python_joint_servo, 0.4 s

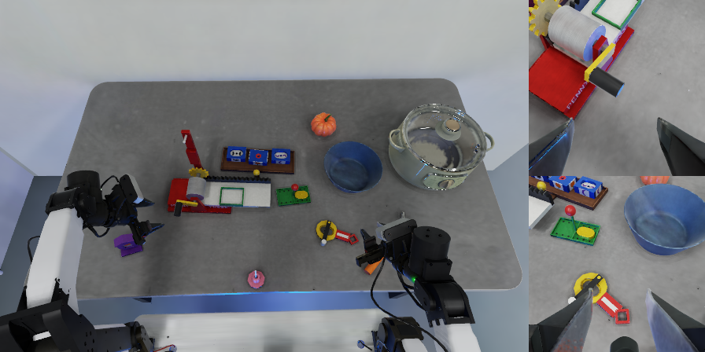R joints 1 35 36 -40 -14 -13, 237 -258 180, 72 25 -64, 34 -94 1, 40. L joints 14 81 64 -60 36 71, 301 272 145, 27 -52 -81, -87 -49 2, 65. Camera -2 3 914, 47 -1 -88, -3 -100 0
right.servo_j([0.024, 0.604, 0.625, -0.700, -0.250, -0.230])
right.gripper.move(0.040)
left.servo_j([0.250, 1.418, 1.114, -1.039, 0.628, 1.248])
left.gripper.move(0.065)

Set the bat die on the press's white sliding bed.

right.gripper.move(0.041)
left.servo_j([-0.027, 1.398, 1.117, -0.815, 0.462, 0.768])
left.gripper.move(0.067)
